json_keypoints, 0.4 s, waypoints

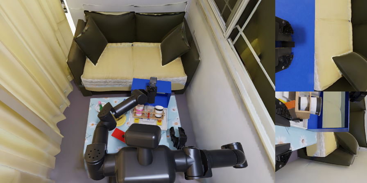R 310 -284 148, 93 -8 -37, -8 -100 -1, 37. L 636 -113 251, 75 -12 -65, -16 -99 0, 13. Camera -143 45 1392, 54 -3 -84, -5 -100 1
{"right": {"points": [199.3, -274.7, 192.3, 312.9, -255.5, 148.3, 308.1, -312.2, 147.9]}, "left": {"points": [545.2, -99.1, 328.2, 633.1, -129.8, 250.8, 638.3, -97.1, 250.7]}}

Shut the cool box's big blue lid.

{"right": {"points": [199.3, -274.5, 192.7, 312.9, -254.8, 148.5, 308.0, -312.3, 148.1]}, "left": {"points": [544.6, -99.0, 327.9, 632.9, -127.7, 250.5, 637.4, -100.0, 250.5]}}
